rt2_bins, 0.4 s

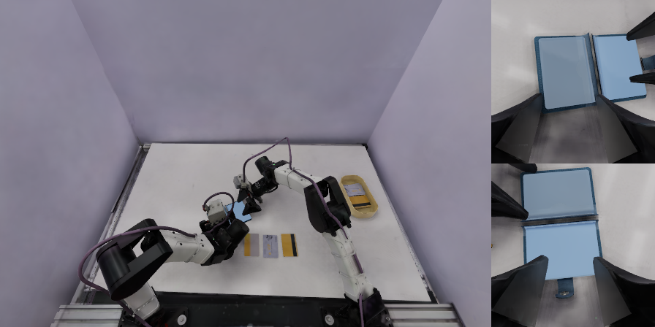R 387 44 24, -29 81 -51, 94 34 0, 57. L 297 116 25, 84 19 -51, 30 -94 15, 72. Camera -121 20 857, 66 1 -75, 0 -100 -1

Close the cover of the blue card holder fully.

0 128 128 128 129 128 128 100 131 127 144 119 121 129 56
